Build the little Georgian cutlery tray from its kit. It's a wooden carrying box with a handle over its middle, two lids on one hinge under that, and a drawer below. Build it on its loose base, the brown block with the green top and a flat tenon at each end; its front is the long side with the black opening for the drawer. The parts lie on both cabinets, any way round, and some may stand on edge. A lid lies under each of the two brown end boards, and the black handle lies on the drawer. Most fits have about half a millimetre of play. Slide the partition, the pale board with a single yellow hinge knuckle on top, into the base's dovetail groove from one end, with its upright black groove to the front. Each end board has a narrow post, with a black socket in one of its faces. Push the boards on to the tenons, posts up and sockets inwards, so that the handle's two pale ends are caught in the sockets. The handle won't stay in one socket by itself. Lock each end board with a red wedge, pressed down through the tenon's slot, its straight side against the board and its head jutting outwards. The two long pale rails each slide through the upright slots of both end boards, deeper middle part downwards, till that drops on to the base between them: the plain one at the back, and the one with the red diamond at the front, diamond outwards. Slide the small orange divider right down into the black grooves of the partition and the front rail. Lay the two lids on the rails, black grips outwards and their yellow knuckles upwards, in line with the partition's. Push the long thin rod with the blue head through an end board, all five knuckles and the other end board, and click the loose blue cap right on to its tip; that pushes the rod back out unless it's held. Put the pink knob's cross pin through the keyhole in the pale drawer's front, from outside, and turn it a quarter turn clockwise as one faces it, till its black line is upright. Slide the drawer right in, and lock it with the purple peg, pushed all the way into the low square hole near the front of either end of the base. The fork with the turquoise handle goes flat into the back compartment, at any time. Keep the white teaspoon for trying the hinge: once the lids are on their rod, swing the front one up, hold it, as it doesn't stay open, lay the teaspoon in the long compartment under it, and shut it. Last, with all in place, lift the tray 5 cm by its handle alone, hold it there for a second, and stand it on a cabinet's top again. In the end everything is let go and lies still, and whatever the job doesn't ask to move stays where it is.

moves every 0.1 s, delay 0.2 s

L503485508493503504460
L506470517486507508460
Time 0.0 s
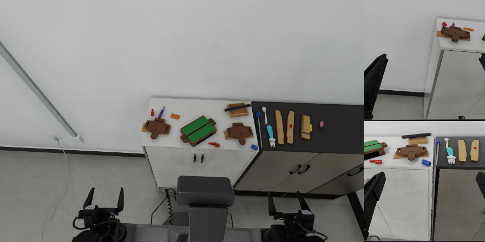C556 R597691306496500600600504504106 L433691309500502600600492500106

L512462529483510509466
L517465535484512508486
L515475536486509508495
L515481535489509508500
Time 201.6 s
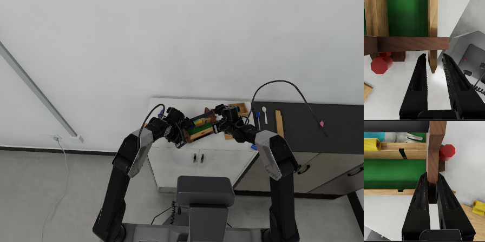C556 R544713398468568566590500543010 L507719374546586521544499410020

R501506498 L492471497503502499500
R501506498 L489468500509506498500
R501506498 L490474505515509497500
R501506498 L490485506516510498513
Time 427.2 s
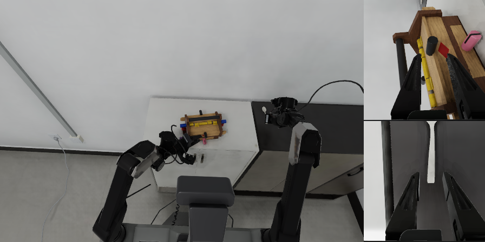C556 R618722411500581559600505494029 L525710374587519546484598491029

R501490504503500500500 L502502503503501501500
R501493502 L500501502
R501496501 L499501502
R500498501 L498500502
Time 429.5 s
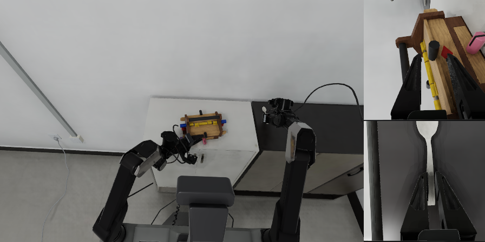C556 R619728417504578562600500493010 L528710375588516545483598498029

R497502500499500500493
R497502500500499500493
R498503499
hold
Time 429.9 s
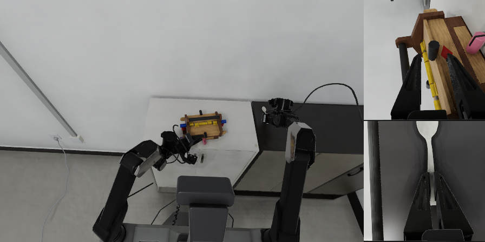C556 R619729417504578563600500494008 L528710375588516545483598498029

hold
hold
R498485499500499499493 L506502503
R496470498501498499493 L512503507
R496471499 L511502507
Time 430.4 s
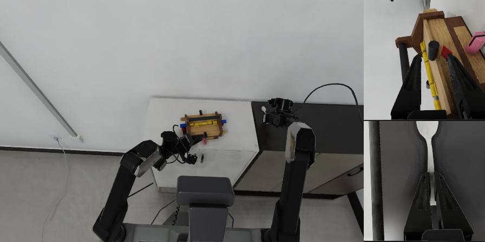C556 R619728417504578563600500494008 L528710375588516545482598498029

R488471494505492496493 L513502506500500500500
R479475485506485493493 L515502507
R481482485504489496493 L512501505499500500500
R481480485505489495493 L506495503492500496487
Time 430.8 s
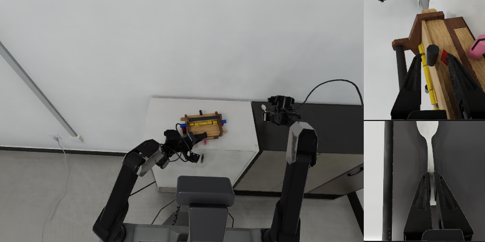C556 R616722414502578563600496502008 L531712378587517545482598498029

R478480482507485493493 L502487503486499493487
R482484486505489496493 L502488502491500495492
R481482485505489496493 L501486502491500495500
R479481483506486493493 L500487503486499493500
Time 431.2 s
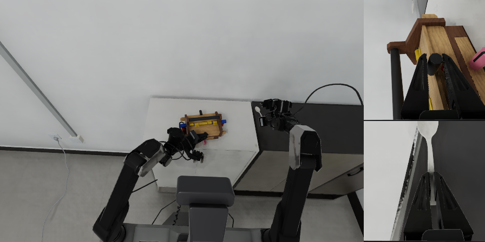C556 R607718408496575566597488520008 L534711378588519543486598485018

R483485486504490495493 L499489504491499495500
R481482486506489496493 L499486505492499495500
R478481482507485494493 L499488505486499493500
R482485485504489496493 L499489505491500495500
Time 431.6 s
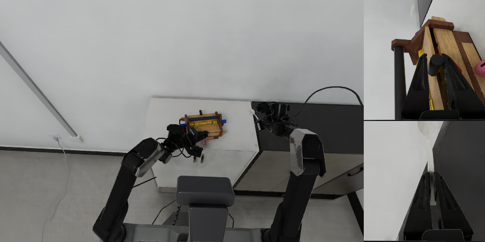C556 R600714403491572569592479534008 L534708379589520540492595470017

R481483486505489495493 L499487506491500495500
R478483482506485493493 L500487506486499494500
R482487486504489496493 L500488506491499495500
R481484486505489496493 L499488507491499495500
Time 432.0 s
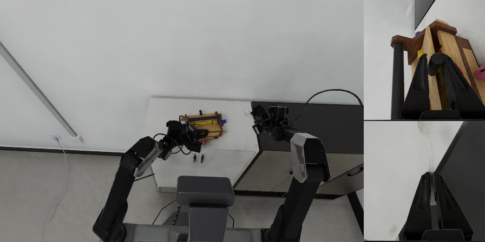C556 R593710397485570570582470548008 L534705380591522536498588453017

R478483483507485493493 L499489507485499494500
R470482478506482492493 L498488510483499494500
R469480478507482493493 L498487511483499494500
R469481479507482493493 L498487512483498494500
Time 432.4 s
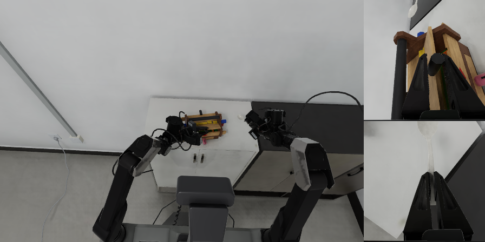C556 R586707391478569570571462560008 L534703381592522533503579439017

R469484480506482492493 L498488512483498494500
R467483483507482493493 L498489512483499495500
R466484484507481493493 L498491513483499495500
R465487486506481492493 L498492514483498495500
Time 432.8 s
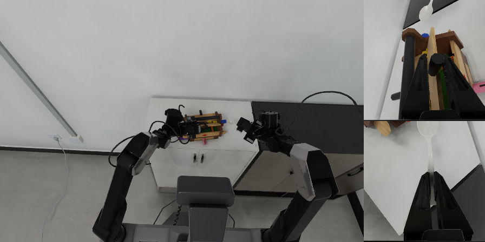C556 R573701383468566568546448572008 L533698385593524528509558419017

R464490488506482492493 L498493514482498496500
R462492493506482493493 L498494514482498496500
R460495496506482492493 L498493515482498496500
R475497499504489496493 L498495510490499497500
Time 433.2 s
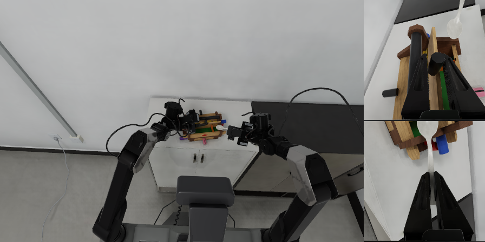C556 R559698378459566562520440577008 L533696389594526523513534407017

R474502503503490496493 L499497506
R472503508503489495493 L500498502
R469504509503489495493
R481505505502494497493 L500498501
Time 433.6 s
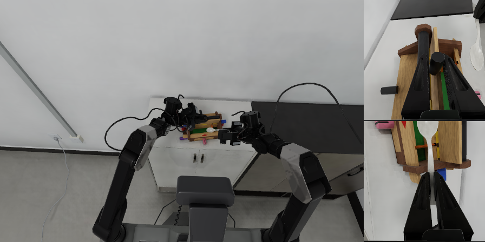C556 R548698378453567558501434576008 L532695391594526521515522404017

R485504505502495498493 L500498501
R486502506502494498493
R484500506502494498493
R486502504501495498493
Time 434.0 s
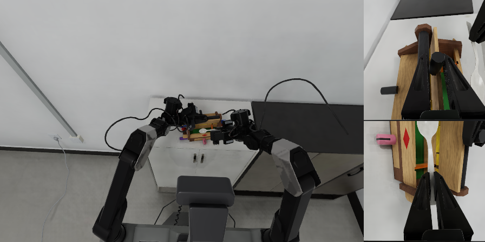C556 R541700380451568555490433574008 L532695392594526521515522404017

R489502504501496498493
R491501504502497499493
R492500504502497499493
R491500503501497499493
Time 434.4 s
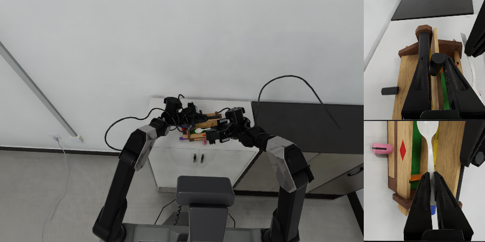C556 R536701381449568552483433572008 L532694392594526521515522404017

R491498504502498499493
R494499503
R497499502
R499498502
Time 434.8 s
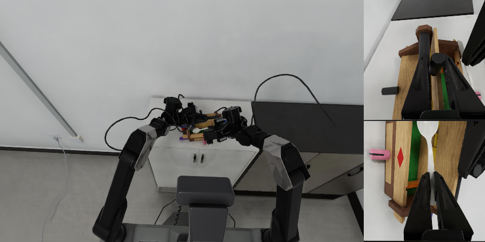C556 R533701382448568552480432570008 L532694392594526521515522404017

R500497502
R500496502
R500497501
R500498501
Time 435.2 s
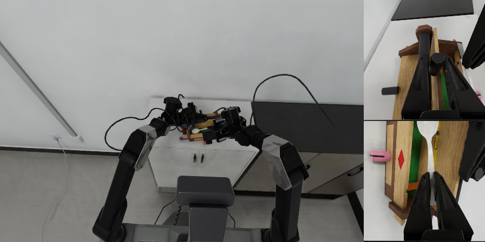C556 R533701382449569551480432570008 L532694392594526521515522404017

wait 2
R498507507
R496514514500499501493
R495520516
R496522514
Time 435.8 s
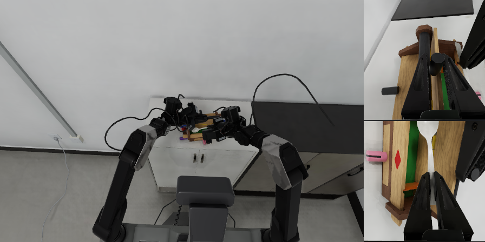C556 R532702384448568552480431569008 L532694392594526521515522404017

R499519512499499501493
R500515510
R502510508
R502509505499500501493
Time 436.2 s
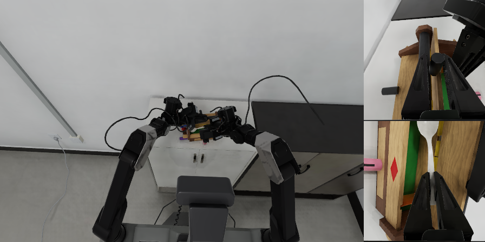C556 R530708388446567551479431569008 L532694392594526521515522404017

R502508503
R503510502499500501493
R503508501
R502509501498499501493
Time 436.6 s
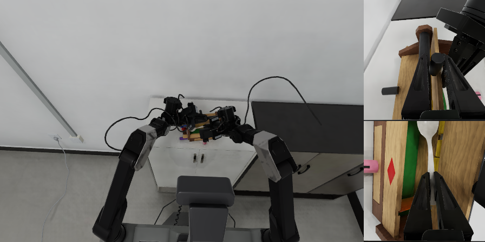C556 R529710390445566551479430569008 L532694392594526521515522404017

R502509501
R502510501
R502509500
R502505500
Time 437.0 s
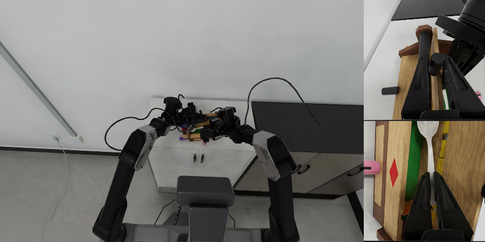C556 R529712390444566550480430569007 L532694392594526521515522404017

R502503500
R502502501
R502503500
R502503500
R502502500
hold
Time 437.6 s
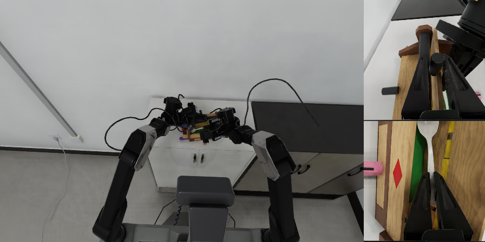C556 R529713390444566549479431569007 L532694392594526521515522404017

hold
hold
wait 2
R500500500500499500514
R500500500500499500507
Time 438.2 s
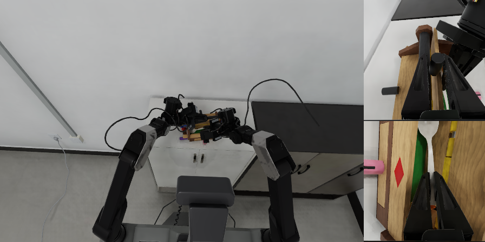C556 R530714390444566549480431570007 L532694392594526521515522404017

R500500501
hold
hold
hold
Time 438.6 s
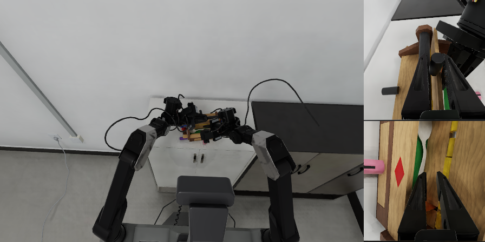C556 R530714390443566549479431569014 L532694392594526521515522404017

hold
R499495494
R498489488
R498484485
R499481484
R515472483
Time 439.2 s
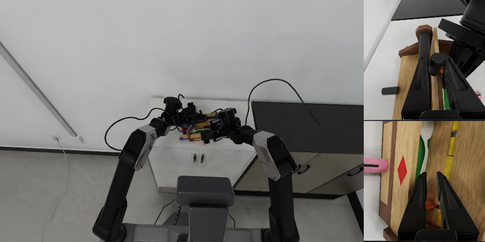C556 R530713388444567549479432570014 L532694392594526521515522404017

R531464483
R540468493
R542477502502502501500
R537488505
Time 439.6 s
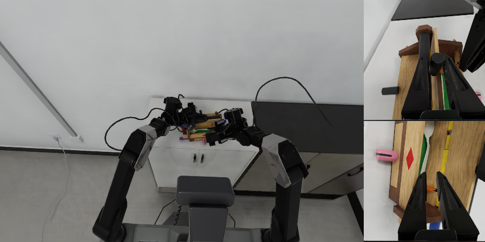C556 R536704382443567547478432570014 L532694392594526521515522404017

R523496502
R518497503
R517497502
R518496504
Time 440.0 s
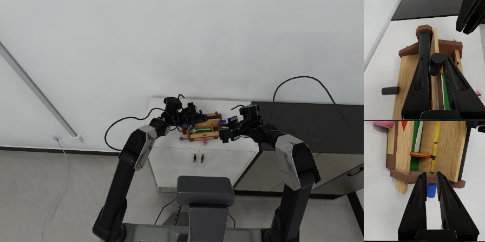C556 R548700383443567549479431570014 L532694392594526521515522404017

R515496504
R512497502
R510496502
R509496502
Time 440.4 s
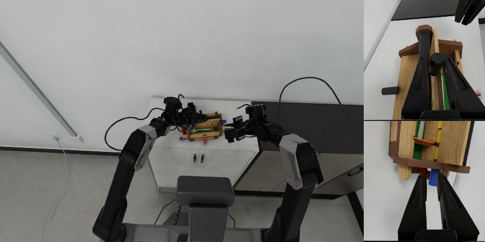C556 R553701383444567548479432570014 L532694392594526521515522404017

R508496503502500500500
R508496503
R507497502
R504497501
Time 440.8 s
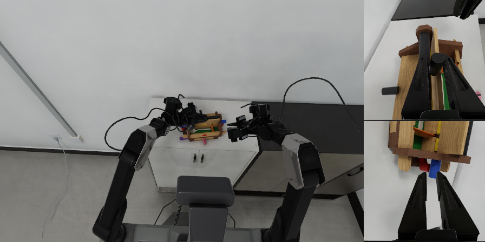C556 R557700384444567548478432570014 L532694392594526521515522404017

R502497500
R500497500
R500497500
R500498500
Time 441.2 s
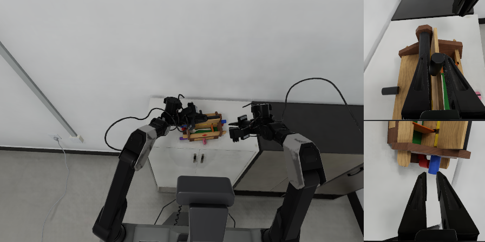C556 R558700384444567549479431570014 L532694392594526521515522404017

R500498500
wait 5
L501502495508500502500
L502503491516501504500
L503506487518501505500
L505504485518501504500
L505505485518502504500
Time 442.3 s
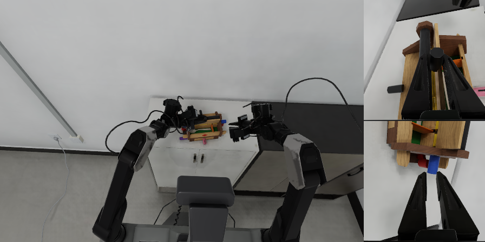C556 R558700384444567549479431569014 L531696391594525525514536408017

L503507486518502505500
L503508486517501505500
L503508486517501505500
L504509487518501506500
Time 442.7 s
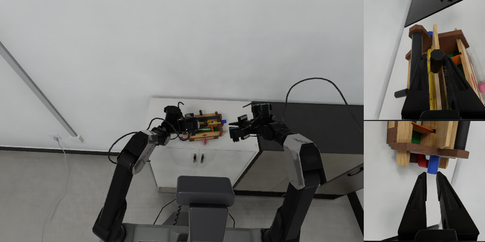C556 R558700384444567549479431569014 L532698387593523530510560421017

L503510489518501506500
L503511489517501506500
L503512489517501507500
L503513490517501507500
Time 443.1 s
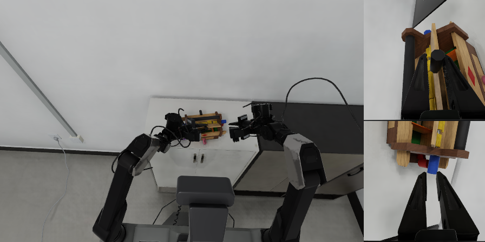C556 R558700384444567549479431569014 L533701383591521535505579439017

L503512491517501507500
L502513492517501507500
L502514492517501507500
L502515494517501508500
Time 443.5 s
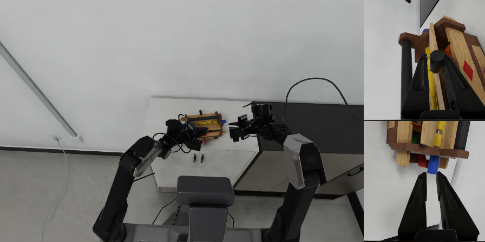C556 R558700384444567549479431569014 L533704381590519540497592462017

L502515495516500508500
L502514495516500508500
L501514495517501508500
R485500503501502502525 L495508493510501505509
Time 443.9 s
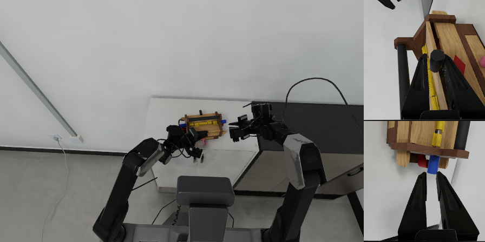C556 R558700384444567549479431569014 L533709380588518544487598486017

R471499507502503503525 L489502491502500502509
R467499505502500503515 L489497492500500500505
R464501504502500503500 L486494490
R465500508503502503500 L483497487
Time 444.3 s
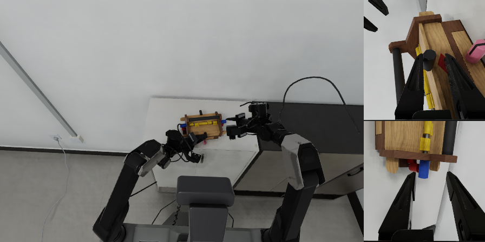C556 R553698386444564553483429568038 L531712377587518546482598497025

R466498506503501503500 L484499487
R472500504 L486498485
R478501503501500501500 L487499484
R482501502502500502500 L488499485
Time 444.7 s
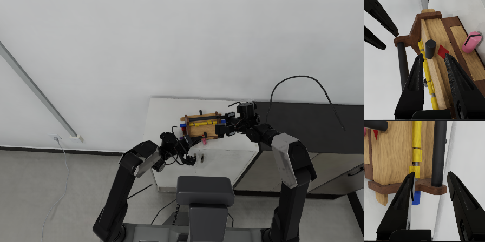C556 R543697389443560556488426566039 L526711373587517546482598497025

R485501501 L490499488
R488501501 L491499490
R489502501500501500500 L493499491
R490501501 L494500492
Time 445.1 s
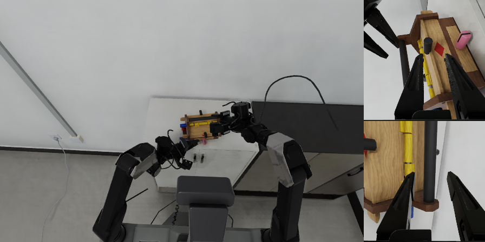C556 R537696391442557558490424564039 L522710368587517546482598497025

R490501500 L494499493
R490500500501500501500 L494500493
R490501500 L494499493
R492501500 L497499495
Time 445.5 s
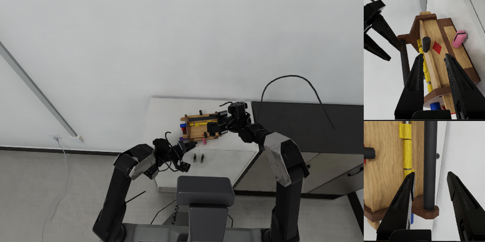C556 R535697392442557559491424565039 L519710366587517546482598497025

R495502499 L499499498
R497502499
R497501499
R497501499
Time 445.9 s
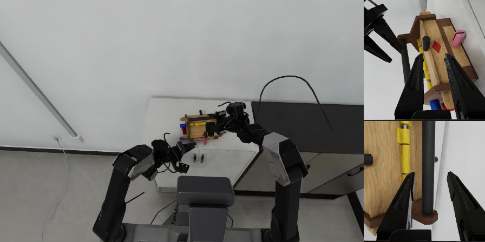C556 R533697392442556559492424564039 L518710365587517546482598497025

R497501499
R498501499
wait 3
R495504504
R492508507
R490510508
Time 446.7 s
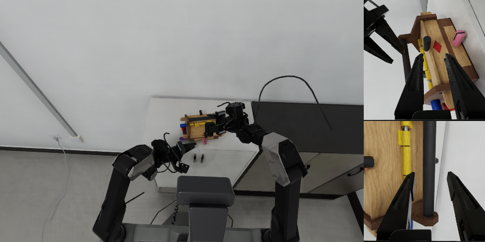C556 R533697392442556559492424564039 L518710364587517546482598497025

R492509508
R495505505
R496505504
R495504505
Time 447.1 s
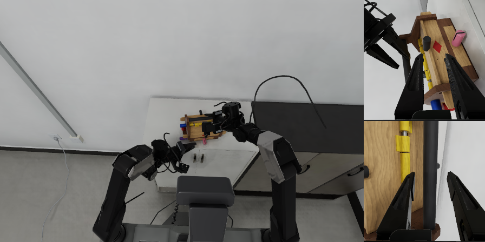C556 R530700394442556559491424564039 L518710364587517546482598497025

R494504505
R495505505
R496504504
R498502503500500500460
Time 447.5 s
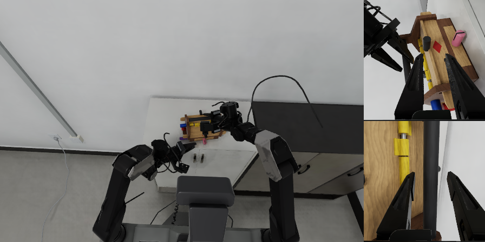C556 R528701396442556559491424564039 L518710364587517546482598497025

R499501501500500501460
R499500501500500501475
R499499501500500500484
R500499501500500500484
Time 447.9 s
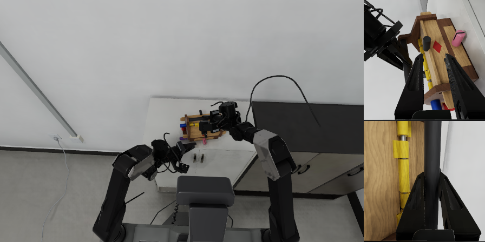C556 R528702397442556559492424565016 L518710364587517546482598497025

R500500500500500500484
hold
hold
hold
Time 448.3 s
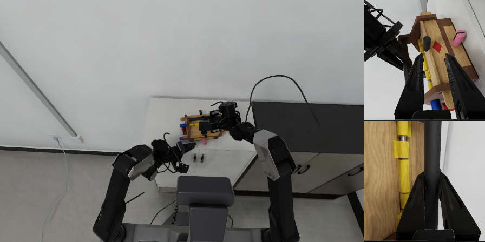C556 R527702397442556559492424565016 L518710364587517546482598497025

hold
R500490500
R500481500
R500475501
R500469502
R499461503505500502490
R498453505507500503490
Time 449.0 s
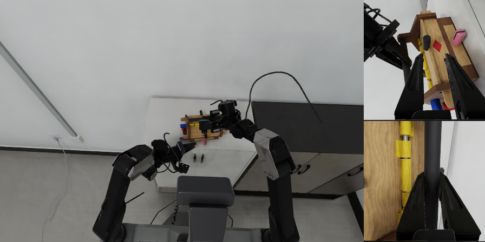C556 R528702396444561555490429569016 L518710364587517546482598497025

R496447506509500504490
R495442507510499505490
R495449507510499506490
R496458506510499506490
